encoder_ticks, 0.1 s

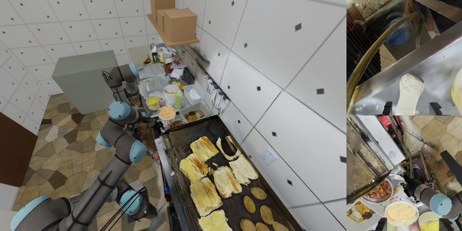R joints 126 -120 102 -99 -79 -19, 187 -146 550, 26 42 -87, -85 53 0, 65. L joints 10 -60 130 -174 -61 -42, 344 60 41, 52 -13 -84, 51 84 19, 49. Camera 203 -687 1232, 20 59 -78, 95 -32 0
3486,677,3206,919,1145,1835,65,2158,1366,3525,66,1358,1565,49

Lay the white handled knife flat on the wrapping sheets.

3486,677,3206,919,1145,1835,65,2159,1395,3525,36,1356,1567,49
